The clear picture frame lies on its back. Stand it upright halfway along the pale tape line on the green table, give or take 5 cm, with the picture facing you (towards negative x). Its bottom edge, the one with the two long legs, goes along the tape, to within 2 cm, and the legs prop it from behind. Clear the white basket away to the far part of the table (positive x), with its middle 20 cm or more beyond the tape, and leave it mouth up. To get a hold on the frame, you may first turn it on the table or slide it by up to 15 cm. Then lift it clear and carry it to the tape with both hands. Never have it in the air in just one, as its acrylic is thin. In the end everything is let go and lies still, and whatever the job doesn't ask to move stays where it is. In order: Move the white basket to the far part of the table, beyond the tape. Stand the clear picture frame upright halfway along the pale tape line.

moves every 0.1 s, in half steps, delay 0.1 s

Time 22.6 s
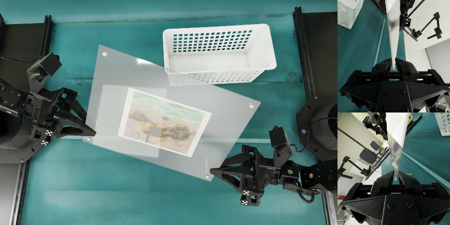C573 R525644258403521512523563574005 L457632277585543469501440420005

R532504561537474490495 L524528510533500488496
R528510559533476488496 L523532507532502490496
R527512552533476488496 L522534505530502490496
R525514544532476490496 L522534505529500492496
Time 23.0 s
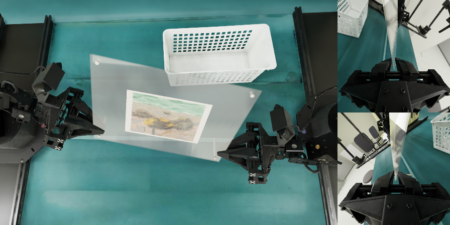C573 R530647269405530503516545588004 L459640279587544478498458409005

R522516540531476489496 L523538503527500491496
R521522538531474489496 L524546506527500491496
R522526536531474487496 L524550506527500491496
R514518521522480493496 L519530503518498491496
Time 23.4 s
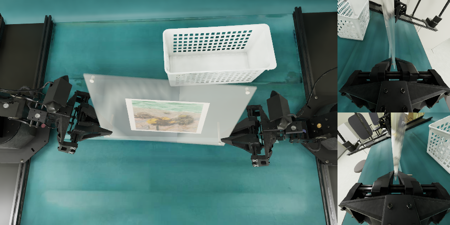C573 R533652278408539496508527596004 L462650280588545486497475403005

R510520507513486497496 L515524501511498492496
R509526500507490499496 L514526498508500493496
R507530499507492499496 L512526499508500493496
R505520494504494500496 L510514498505502494496
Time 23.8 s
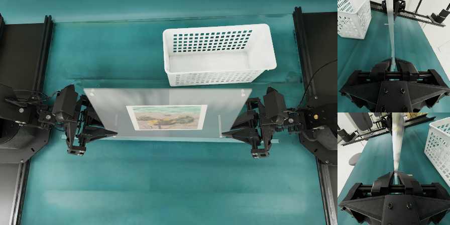C573 R534656280409542494503520598004 L463657280589545489499479402005

R504518493 L510508498504502493496
R505520491 L510508498504504493496
R506522492 L510508498505504494496
R505518491 L510506498505504494496
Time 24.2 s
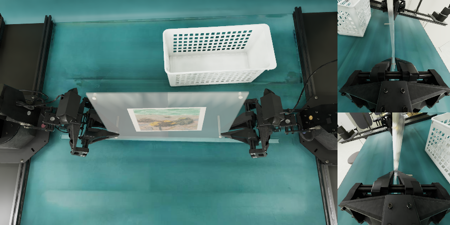C573 R534660280409542494503520598004 L463661280589545489499479402005

R505518491 L510506498505502494496
R505518491 L510506498504502493496
R505516494 L510504498504502493496
R505508494 L509498500504502493496
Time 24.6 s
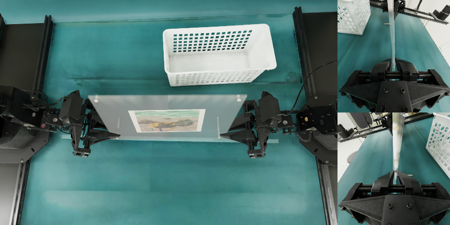C573 R534662280409541494502519598004 L463663280589544489498479402005

R504506493 L509496500
R505506494 L511494501
R504504493 L510496498
R505508494 L509494500
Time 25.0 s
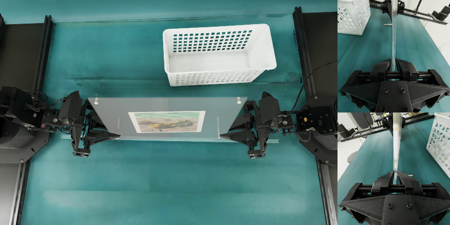C573 R534662280409541493501519598004 L463663280589543489498479402005

R505508494 L509494500
R505506494 L509494500
R505506494 L509496500
R505506494 L509494500
R505506494499500497530 L509496500504502497530
R505506494499498497530 L509496500504502497530
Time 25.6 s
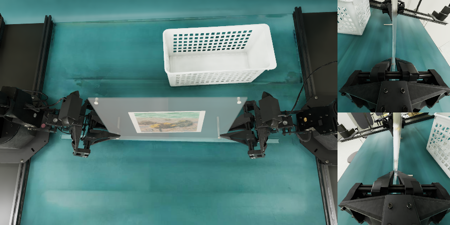C573 R534662280409541494502519598012 L463663280589544489498479402012

R504506493498498499521 L509494500504502497521
R504504493 L509492500
R503502495 L505494498
R505500496 L504496500
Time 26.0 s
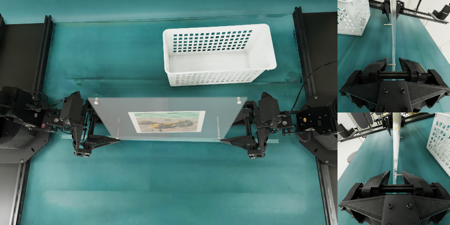C573 R534663280409541493502520598033 L463663280589543489497481402033

R504502497 L504496500
R505480503501500503505 L498476504500500496505
R508460506502502505505 L494458508499500493505
R513430514501504512507 L486434515498498490508
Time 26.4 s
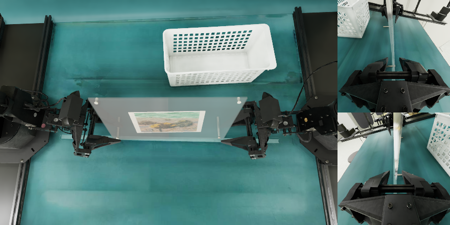C573 R535660280409540493501520598037 L464659280591540488495482402037

R518412518500504513505 L477422519498496490506
R523406521502504514508 L469416520498496490508
R527406525502504514505 L466420518500496491505
R532410525502504514507 L462422521501496489507
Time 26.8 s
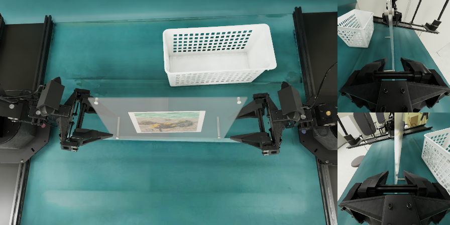C573 R539644282405532494500520598046 L461642283594532490496481402046

R535412525502506514505 L459426519501496489505
R539414525503506513508 L458430521503496490508
R525446517503504508505 L472458515506496496506
R527446521505504507500 L471454517509496496500
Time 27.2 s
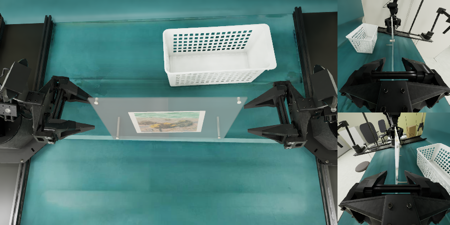C573 R545630285403524496501520598055 L454629287597524493498480402055

R516464513504502505500 L484466510
R508474515507504504500 L494480512
R499488511506502501500 L502492505
R495492509 L504494502
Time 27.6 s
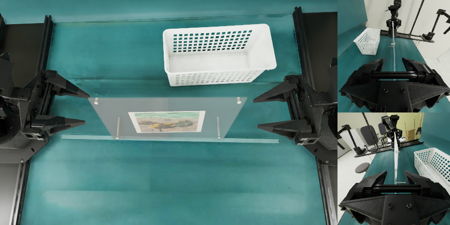C573 R548627286403523496500519598055 L451625287597523494497483401056

R494492508 L505494503
R494490508 L505494503
R494490508 L507494504
R495490506 L505498503
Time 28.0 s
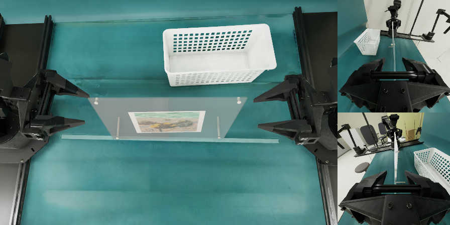C573 R548626286403522496501518598055 L451625288597522494498483401056

R495494504
R496496503
hold
hold
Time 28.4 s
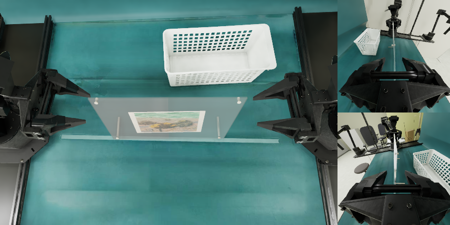C573 R547625287402522497501518598055 L452625288597523494498483402056

hold
hold
hold
hold
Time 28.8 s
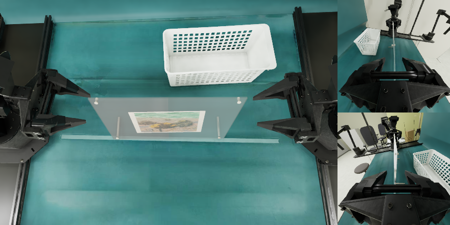C573 R547625287402522497501518598055 L452625288597523494498483402056

hold
hold
hold
hold
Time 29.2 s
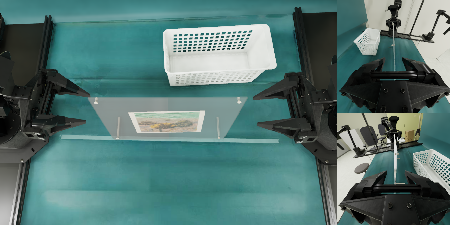C573 R547625287403522497501518598055 L452625288597523494498482402056

hold
hold
hold
hold
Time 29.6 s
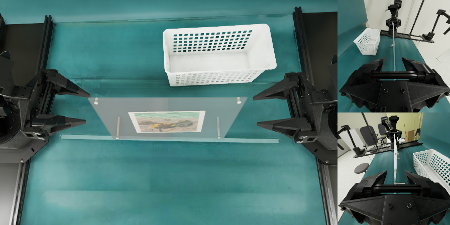C573 R547625287403522497501518598055 L452625288597523494498482402056

done
